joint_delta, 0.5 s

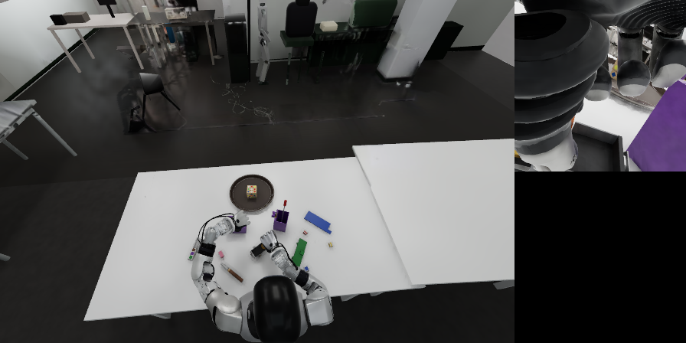R joints -17 -20 45 -18 -95 17 50, 309 -17 57, 31 -13 -94, -83 -53 -19, 29, tips -7 -80 131, -8 -122 131, 4 -79 86, 19 -84 84, 33 -87 74. L joints -51 43 -29 20 47 -44 -35, 368 106 134, 22 13 -97, 52 -85 0, 24, tips -11 78 134, -13 115 134, -1 79 85, 14 83 83, 28 83 77. Camera -73 42 1062, 64 -2 -77, -6 -100 -2

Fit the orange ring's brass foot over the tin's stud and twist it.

R506494492497523498490491t500500500i500499500m500500500 L500500500500500500500504t500501500i500500500
